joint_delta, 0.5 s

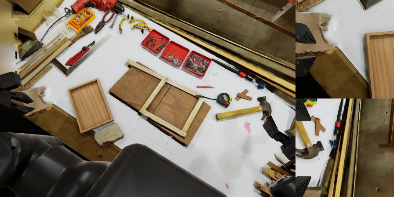R joints 5 -14 -22 -139 12 75 48, 477 -354 135, 78 19 -59, 23 -97 0, 108. L joints 84 22 73 -131 -2 22 -75, 32 553 89, 7 -4 -100, -67 -75 -2, 28. Camera 132 38 771, 24 14 -96, 50 -87 0

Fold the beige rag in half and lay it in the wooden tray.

L516506484513476489507501
